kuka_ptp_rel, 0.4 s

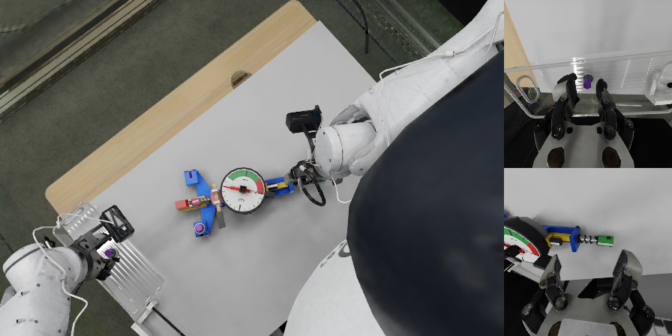R joints -21 -47 -26 -110 80 44 -28, 240 -117 81, 9 16 -98, -45 -87 -18, 100. L joints 28 -44 9 -63 70 -41 -6, 391 328 51, 3 -24 -97, -100 -1 -3, 33. Camera 189 84 1082, 14 -12 -98, -63 -78 0

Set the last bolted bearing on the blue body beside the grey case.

L: PTP_REL {A1 0.74, A2 -2.96, A3 0.49, A4 2.95, A5 0.26, A6 0.23, A7 -1.95}
L: GRIP(33.7)
